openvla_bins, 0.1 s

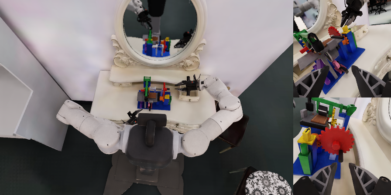R 231 -75 1301, -86 7 50, 6 -97 24, 26. L -23 111 1205, 60 -49 64, 64 77 -1, 45. Camera 1242, 1 -47 -88

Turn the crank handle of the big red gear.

done
